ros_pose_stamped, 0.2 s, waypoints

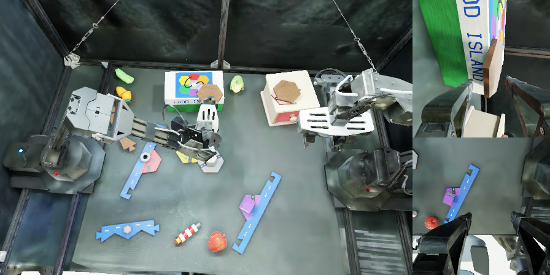R 3 -246 280, -1 -1 -100, 1 -100 1, 50. L 212 22 100, 94 3 -34, 34 1 94, 41. Camera -271 19 890, 41 1 -91, 5 -100 1
right_pose: {position: {x: 0.0031, y: -0.2464, z: 0.2797}, orientation: {x: 1.000, y: 0.005, z: -0.005, w: 0.005}}
right_gripper: {position: 0.0500}
left_pose: {position: {x: 0.2118, y: 0.0215, z: 0.1002}, orientation: {x: 0.570, y: 0.588, z: 0.410, w: 0.400}}
left_gripper: {position: 0.0408}

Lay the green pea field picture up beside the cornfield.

right_pose: {position: {x: 0.0032, y: -0.2466, z: 0.2795}, orientation: {x: 1.000, y: 0.005, z: -0.005, w: 0.004}}
right_gripper: {position: 0.0507}
left_pose: {position: {x: 0.2161, y: 0.0235, z: 0.0982}, orientation: {x: 0.570, y: 0.589, z: 0.411, w: 0.399}}
left_gripper: {position: 0.0183}
